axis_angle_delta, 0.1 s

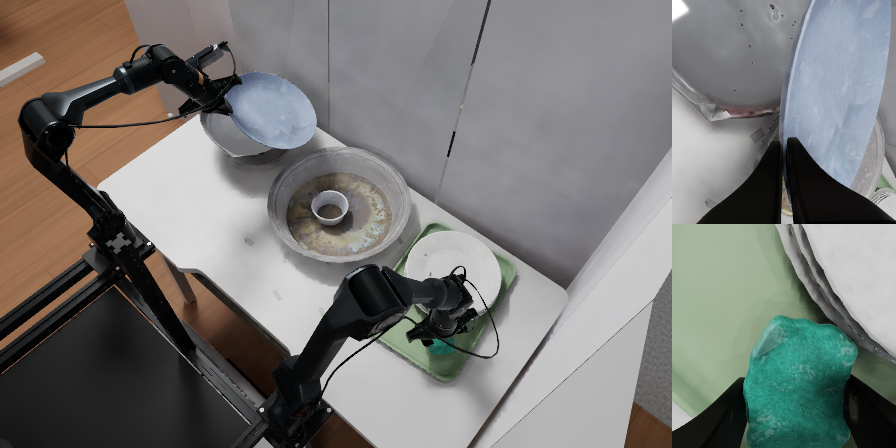R 327 -428 36, 2 0 -100, 88 -48 2, 56. L 358 255 288, 49 -9 -87, 72 -53 46, 4. Camera -173 -561 1198, 42 37 -83, 66 -75 0

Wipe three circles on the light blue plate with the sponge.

right position: -0.6 0.0 -1.4; rotation: 0.10 0.86 0.50 1.1; gripper: 4.0
left position: 0.6 4.3 -0.3; rotation: 0.38 0.43 0.82 7.0; gripper: 0.0
